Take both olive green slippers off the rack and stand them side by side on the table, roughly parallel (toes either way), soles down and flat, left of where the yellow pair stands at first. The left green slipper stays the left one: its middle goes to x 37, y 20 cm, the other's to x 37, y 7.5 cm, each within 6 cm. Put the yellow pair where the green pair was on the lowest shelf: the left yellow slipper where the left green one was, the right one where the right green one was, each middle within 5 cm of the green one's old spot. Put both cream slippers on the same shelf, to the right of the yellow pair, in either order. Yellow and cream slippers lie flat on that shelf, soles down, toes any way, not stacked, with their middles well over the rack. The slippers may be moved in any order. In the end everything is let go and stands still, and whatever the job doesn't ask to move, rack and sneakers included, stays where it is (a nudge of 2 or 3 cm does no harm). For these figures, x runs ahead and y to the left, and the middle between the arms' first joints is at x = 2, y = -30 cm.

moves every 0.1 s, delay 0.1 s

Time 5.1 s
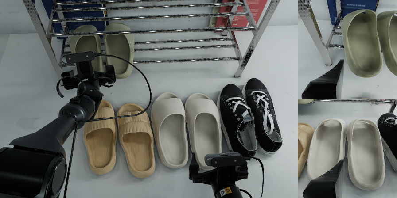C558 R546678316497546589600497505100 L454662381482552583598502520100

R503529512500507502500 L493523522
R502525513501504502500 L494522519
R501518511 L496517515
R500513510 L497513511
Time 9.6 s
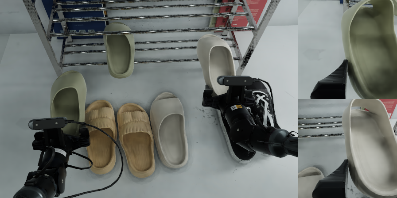C558 R557664365500544590600501500086 L441668333491555583599501510088

R499505539 L453509488503506499490
R498505549 L439515484502507498490
R498505548 L439520481501509497490
R497506545499498498490 L439519483502509497490
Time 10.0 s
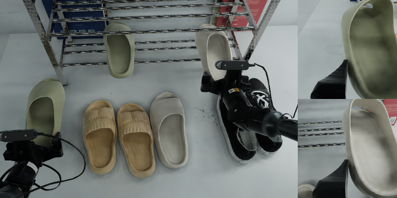C558 R557664381498544590600502501086 L419674326493555583600502507088

R497510538499498498490 L448517488503508497490
R497512532 L458517491504507497490
R498517523 L475523495503505498490
R498520516 L487528498503504498490
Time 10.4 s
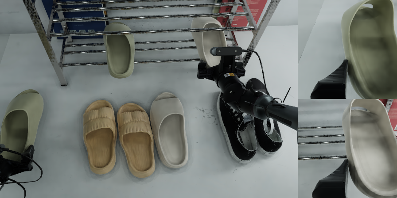C558 R556666392497544590600501503086 L403680321498554584600500502088

R499519509 L496526501503503498490
R499517505 L498522503504502498490
R499511503 L498511504504500499490
R499506502 L498504505504500499490
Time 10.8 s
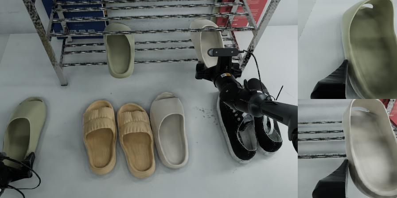C558 R556672394497546589600501503086 L402689320502553584600500498088

R500502502501500499515 L500501503502499498514
R500501502501500499515 L500500503502499498513
R500502502501500499512 L501501503502499497511
R500503501 L501501502502500497500
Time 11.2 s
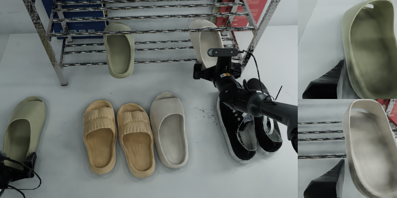C558 R556671395497545589600501503099 L401689321501553585600501498099

R500505500 L501501502
R500505500
R500505499
R500503499
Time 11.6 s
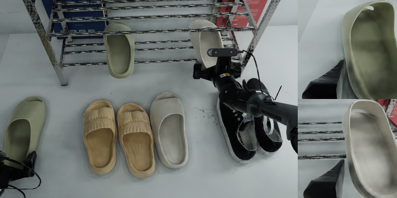C558 R556672395497544590600500503099 L401689321502552586600499499099

hold
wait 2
R500500492 L501488497
R500498484 L501477494
R499496471 L504468492
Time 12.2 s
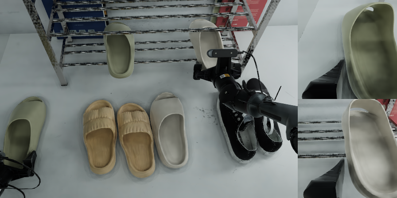C558 R556673394498545589600500502099 L402687321502551586600498499099

R498489463 L508467490499499501500
R492483458 L521474489498497501500
R488482457 L534482488497495500500
R481482453501498501500 L552488487496494499500
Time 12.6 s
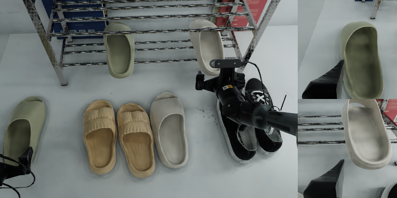C558 R556671382498546589600499503099 L406675319501550587600499499099

R478484448 L564490488496493499500
R474489445499498501500 L568492488496491500500
R472493445 L566494487496490500500
R471499445499498500500 L552497487497490499500
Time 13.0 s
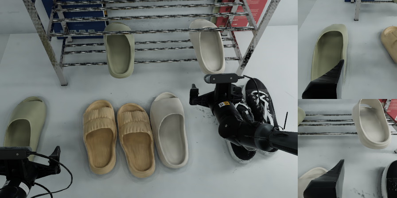C558 R547667363495545589600500506099 L432669317497552585600502502099

R472503445 L535499488497490498500
R483502463 L519503489497492498500
R484503464499499500500 L514505490496494499500
R481505458 L513505491496496499500
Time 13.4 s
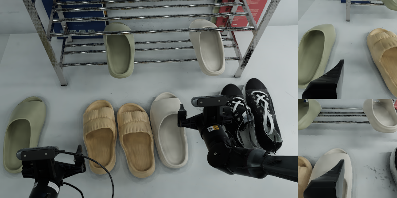C558 R539668350493546589600499509099 L442668316492552585600500509099

R486504467 L511506492496497500500
R483505463499499501500 L511506492497497500500
R491503476 L509505493497498500500
R486506467499499500500 L512503493497498501500
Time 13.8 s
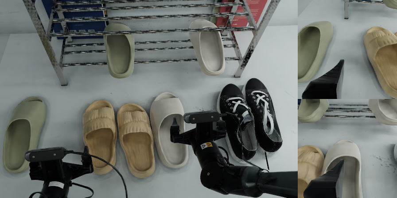C558 R532669339491545589599499511099 L446668315490554584599500512099

R481509459 L522502493498497500500
R478511452498499500500 L530501493499497501500
R480512455 L534505493499494501500
R483511462498500500500 L537509493498493501500
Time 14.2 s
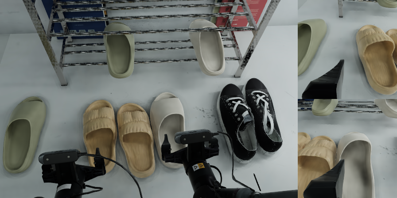C558 R525671323488546588599499514099 L456669313488555583599500514099

R487508472 L533509494499494501500
R491506480 L527509495499495499500
R496504488 L515506497499497499500
R499503494 L507503498
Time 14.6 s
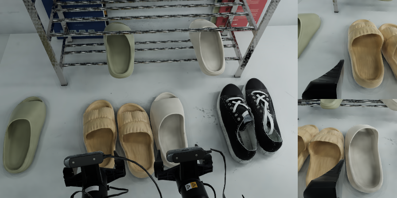C558 R521673316488546588599499514099 L466672312483556581598502519099

R500502497 L502502499
R500502498 L501501499
R500502498
R500503498
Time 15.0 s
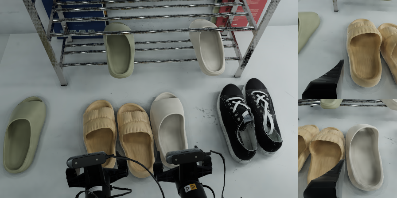C558 R521673316488546588599499514099 L466672312483556581598502519099

R500502498
hold
hold
hold
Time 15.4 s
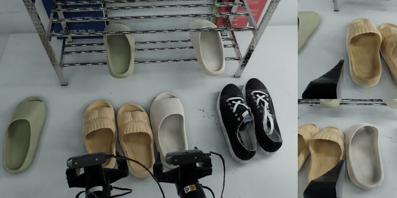C558 R521673315489546588599499513099 L466672312483556581598502520099

hold
R500513503500498500500 L501515498
R500525507500497499500 L501530497
R500533510500496499500 L500535502
R500536512499496499500 L498534507
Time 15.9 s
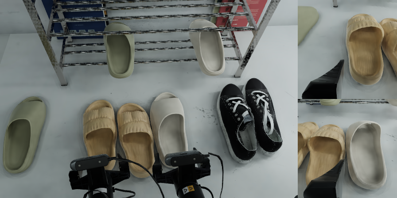C558 R520677316488546588599499514099 L467678312482557580598503520099

R500533512499497500500 L497528513
R499530512 L495525517
R499523509 L495518515
R499517508 L496513512
